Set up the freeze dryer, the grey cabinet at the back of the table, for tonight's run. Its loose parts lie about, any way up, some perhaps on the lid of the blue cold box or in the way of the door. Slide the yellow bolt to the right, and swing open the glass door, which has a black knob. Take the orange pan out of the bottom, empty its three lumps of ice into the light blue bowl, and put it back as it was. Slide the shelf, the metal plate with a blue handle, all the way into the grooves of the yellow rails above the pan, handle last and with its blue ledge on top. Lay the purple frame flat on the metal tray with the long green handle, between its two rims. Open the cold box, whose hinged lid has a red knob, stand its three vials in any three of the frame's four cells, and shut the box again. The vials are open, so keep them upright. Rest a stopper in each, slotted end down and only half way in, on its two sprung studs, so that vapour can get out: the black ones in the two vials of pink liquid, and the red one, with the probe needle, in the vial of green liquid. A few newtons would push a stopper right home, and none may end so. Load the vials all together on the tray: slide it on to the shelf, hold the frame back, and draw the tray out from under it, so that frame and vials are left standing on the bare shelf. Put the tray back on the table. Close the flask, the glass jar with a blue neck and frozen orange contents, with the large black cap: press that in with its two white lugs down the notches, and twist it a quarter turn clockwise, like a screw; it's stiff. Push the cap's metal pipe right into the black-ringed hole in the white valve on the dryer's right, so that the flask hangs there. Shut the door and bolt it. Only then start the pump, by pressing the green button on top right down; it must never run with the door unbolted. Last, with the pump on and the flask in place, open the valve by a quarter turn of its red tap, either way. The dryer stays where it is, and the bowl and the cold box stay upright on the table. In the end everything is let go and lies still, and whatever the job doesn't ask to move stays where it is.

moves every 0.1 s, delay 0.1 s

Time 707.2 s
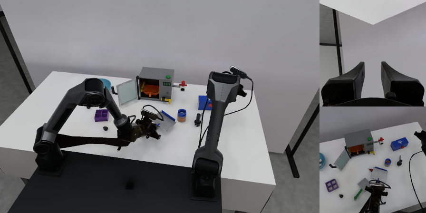C541 R603676491562547563435485574023 L497708456546555570428478565010

L492484524507491501491
L495485520506493500491
L496485518506493499491
L496486516505494499491
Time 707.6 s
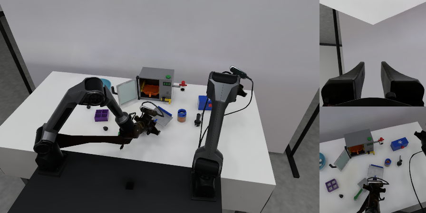C541 R603676491562547563435485574023 L495707461539555574424473559010

L496487515505494499491
L496488515505495499491
L496488515505495499491
L496488515505495499491
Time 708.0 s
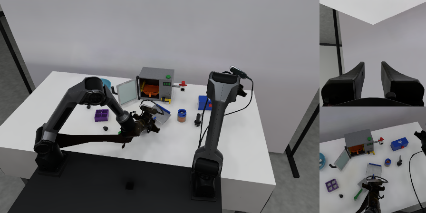C541 R603676491562547563435485574023 L493706464535554577422471556010

L497489513504496499491
L498490510504497499491
L499491507504498499491
L500491506504498498491
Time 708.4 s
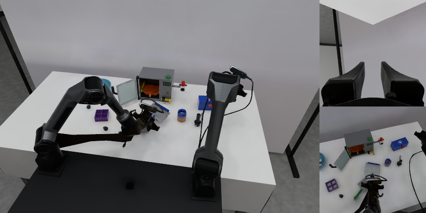C541 R603676491562547563435485574023 L492705466533554578421470554010

L501491506504498498491
L501491506504498498491
L501493505503499498491
L500496502
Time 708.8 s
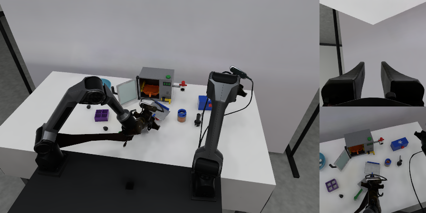C541 R603676491562547563435485574023 L493704467532551580420470552010

hold
hold
hold
hold
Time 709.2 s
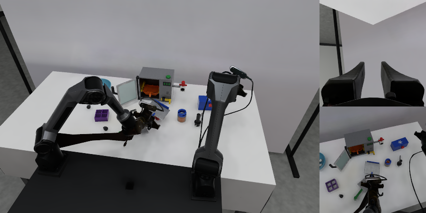C541 R603676491562547563435485574023 L493703467532551580420470551010

L494498510501495502491
L489496521501491503491
L483493532502485505491
L478492539501482506491
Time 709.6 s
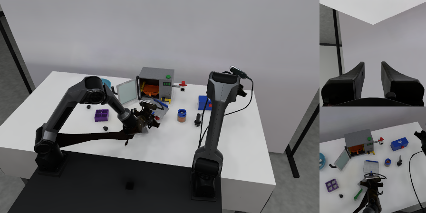C541 R603676491562547563435485574023 L491702472526550583416469545010

L483495528501486505491
L483496526499487504491
L484498525498487503491
L487498523498489503491
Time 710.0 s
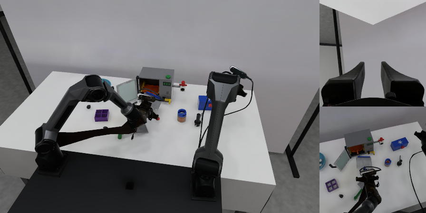C541 R603676491562547563435485574023 L486700482510550586411465531010

L490499522498491502491
L493501519499494502491
L497502516499496501491
L499502512499497501490
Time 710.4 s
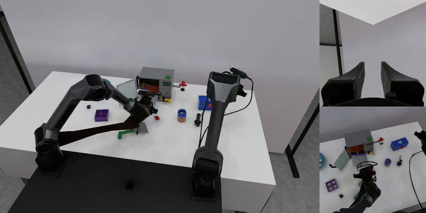C541 R603676491562547563435485574023 L483699489501551586410463523010

L500502507
L501502506
L502503506
L503503508
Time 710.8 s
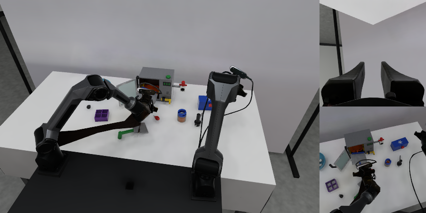C541 R603676491562547563435485574023 L482699492499551586409463521010

L503503508
L503504507
L504503504
L504503501
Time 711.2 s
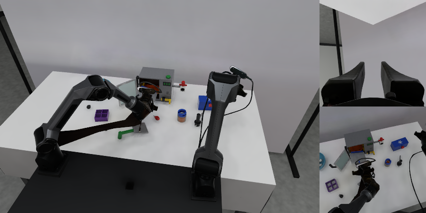C541 R603676491562547563435485574023 L482700495498550587409463520010

L505503499498502500491
L505503499498502500490
L505503499498502500491
L505503499498502500491
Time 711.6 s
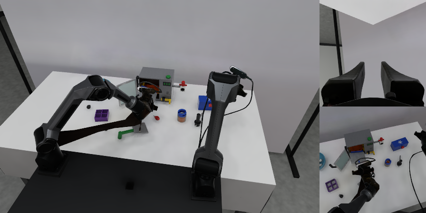C541 R603676491562547563435485574023 L482700495498550587410462520010

L504503499
L503503499
L501502499
hold
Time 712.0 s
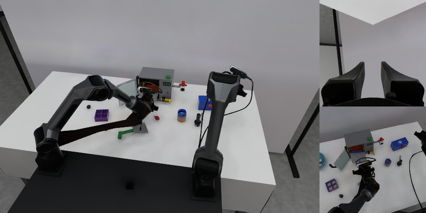C541 R603676491562547563435485574023 L483700494500551586410463522010

hold
hold
L498502493497499500490
L496504487495499501491
L495505484494499501490
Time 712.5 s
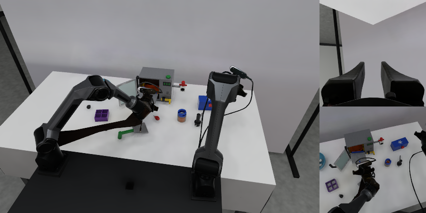C541 R603676491562547563435485574023 L482702494498553585409463521010

L496502487495499501491
L499502491495499501490
L500503494494499501491
L501502496496500500491
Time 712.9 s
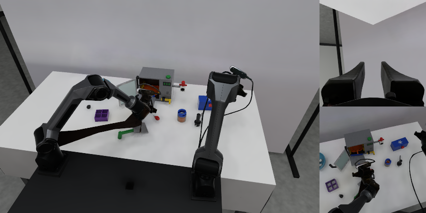C541 R603676491562547563435485574023 L480704491495559581410463521010

L503499501
L503497505
L504497508
L503498509
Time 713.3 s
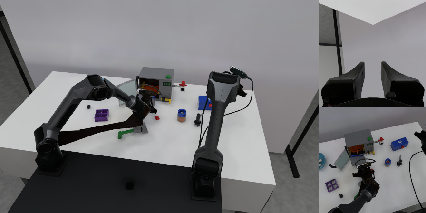C541 R603676491562547563435485574023 L481704491496560580410464523010

L502500507
L501501504
L502501501
L502500500
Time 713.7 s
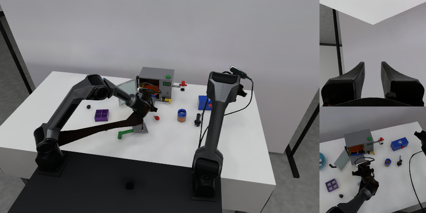C541 R603676491562547563435485574023 L481704493496560580409464522010

L502500500
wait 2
L504493502505502499490
L507486504511504498491
L507487509510503498491
L502491513508501499490
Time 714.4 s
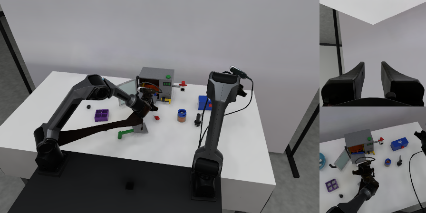C541 R603676491562547563435485574023 L484702495500555584409465523010

L500496515504500500491
L500497518503499499490
L499500515500498491490
L499504509497499484490
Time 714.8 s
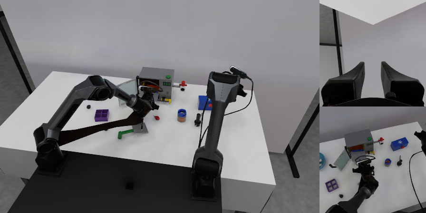C541 R603676491562547563435485574023 L484702499501553585409465523010

L501507505496500479491
L500507504495500478490
L500505505496500482490
L500504505497500487490
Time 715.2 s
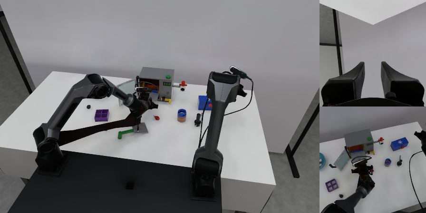C541 R603676491562547563435485574023 L484705499512556582404487523010

L500501506498500492490
L499499507499500496490
L500498507499500496490
L500498508499499496490
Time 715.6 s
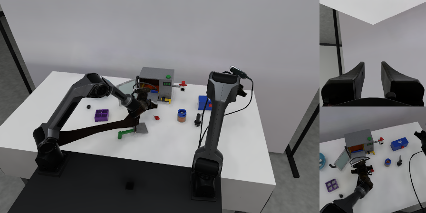C541 R603676491562547563435485574023 L484706499514556582403490524010

L500497510500499496490
L500497512500499497490
L501497513500499497490
L501497515500499497490
L501496516500499497490
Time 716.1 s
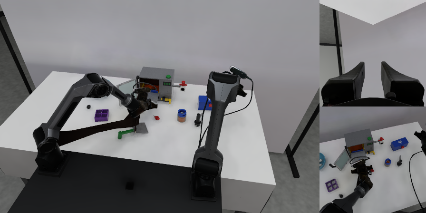C541 R603676491562547563435485574023 L484706500515556581403490524010

L501496516500499497490
L501495516500499496490
L501495516501498496490
L500495514501498496490
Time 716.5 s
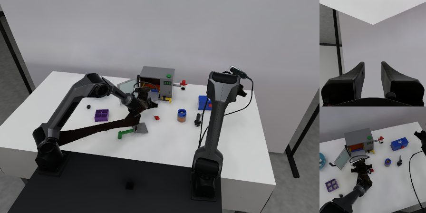C541 R603676491562547563435485574023 L485707502515557581404491525010

L500495512501498497490
L499494511501498497490
L499494511501498497490
L499494511501498497490
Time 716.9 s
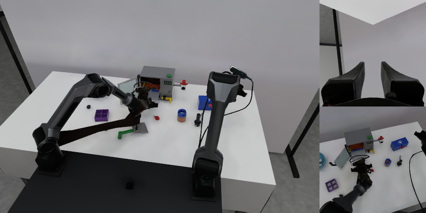C541 R603676491562547563435485574023 L485707502515556581404491525010

L499494511501498497490
L499494510501498497490
L499494510501498497490
L499494510501498497490
L499494510501498497491
L499494510501498497490
L499493510501498497491
L499493510501498497490
L499494506501499497491
L499494501501499497490
L499495498501498497490
L500495494501498497491
L499491492502499500490
L497488491503499504491
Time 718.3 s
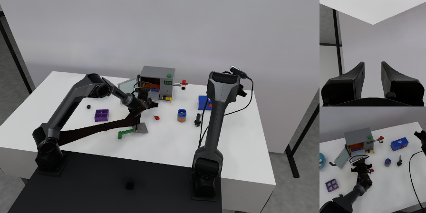C541 R603676491562547563435485574023 L485707502516557581403492524010

L498482493505499511491
L498478495507498517491
L497478498507498521491
L497477499507498522490
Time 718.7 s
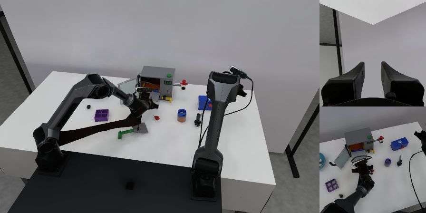C541 R603676491562547563435485574023 L485703499508555583406477524010

L496485499505498516491
L496492499503498509491
L496497499502498503490
L497499499
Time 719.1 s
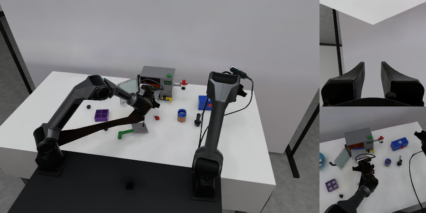C541 R603676491562547563435485574023 L486700500502553585410464524010

L497498499
L497497499
L498497499
L499499499
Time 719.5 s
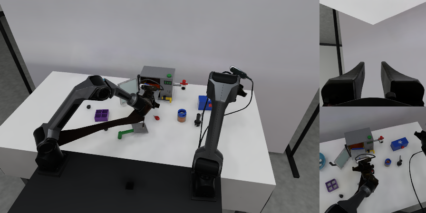C541 R603676491562547563435485574023 L485700500500552586410463522010

hold
hold
hold
hold
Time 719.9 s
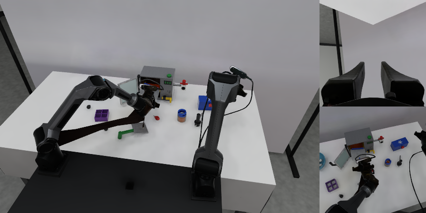C541 R603676491562547563435485574023 L485700499500551586409464522010

L500499503496499501491
L499498507493497501491
L501498511493498501491
L504498513494500499491
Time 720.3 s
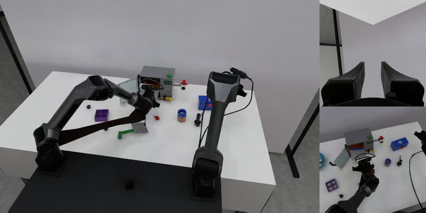C541 R603676491562547563435485574023 L485699500497555584409463521010

L503503513495501493491
L503509510494502488491
L504513507494502484491
L504512504494502483491
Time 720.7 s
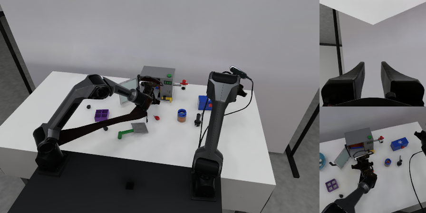C541 R603676491562547563435485574023 L485701503502559581406472522010

L503508504495501485490
L503504504496501488490
L502505503497501490490
L502505502497502491491
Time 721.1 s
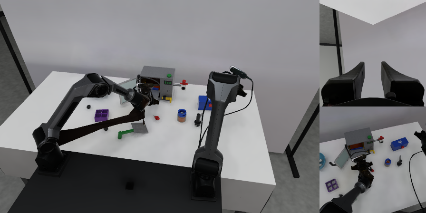C541 R603676491562547563435485574023 L485704504509561579403486522010

L501507501497502491490
L501505501497502494490
L501503501498502497490
L501502501
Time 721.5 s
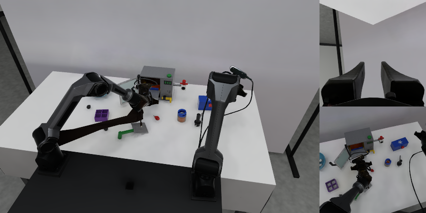C541 R603676491562547563435485574023 L485705504514561578403494522010

hold
L500502500
L500502500
L500502500
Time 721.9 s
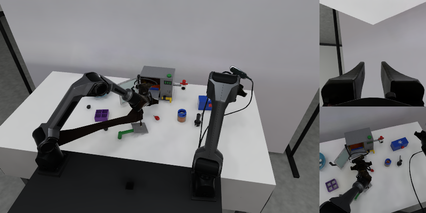C541 R603676491562547563435485574023 L485705504514561578403494523010

L501502499
L501502499
L501502499
L500502499
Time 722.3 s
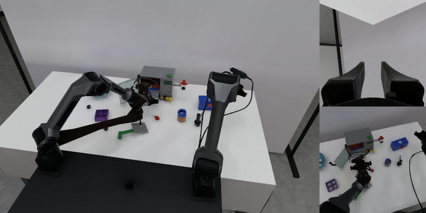C541 R603676491562547563435485574023 L485705505515562577403494524010

L500502499
L501502499
L501501499498500500490
L501500499
L501499500497500501490
L500499501496500501490
L501500502497500500490
L502500503
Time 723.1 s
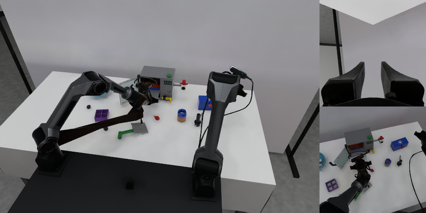C541 R603676491562547563435485574023 L485704505515564575403494524010

L502501504
L502501505
L502501506
L502500508
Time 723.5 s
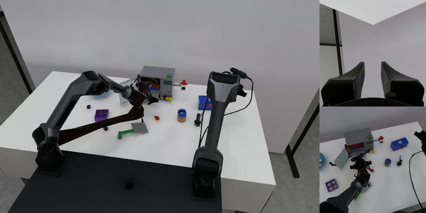C541 R603676491562547563435485574023 L485704505515565575403494524010

L501501508
L501500508
L501501506
L501501503
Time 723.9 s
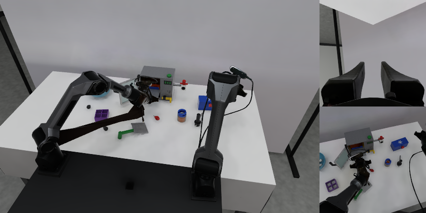C541 R603676491562547563435485574023 L486704506515565575403494525010

L501501502
L501501502
L501501502
hold
hold
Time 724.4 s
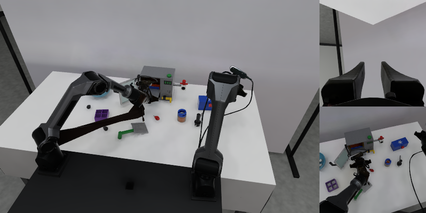C541 R603676491562547563435485574023 L486704507515565575403495525010

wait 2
L500501501
L500501503
L501501504
L501501504
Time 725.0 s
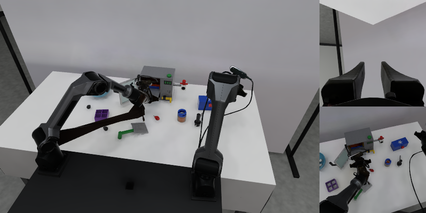C541 R603676491562547563435485574023 L486704508515564575403495524010

L501501504
L501500504
L501500502
hold
